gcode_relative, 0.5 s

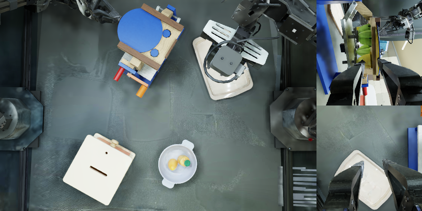R 125 -156 209, -44 24 -87, 52 85 -3, 30. L 287 109 126, -40 -91 3, 2 3 100, 19. Camera -7 -7 856, 6 0 -100, 0 -100 0

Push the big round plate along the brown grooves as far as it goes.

T1 G91 G1 X0.0 Y0.0 Z0.0 A0.0 B0.0 C0.0 S29.3
T2 G91 G1 X-12.4 Y-20.4 Z0.9 A0.0 B0.0 C0.0 S20.2
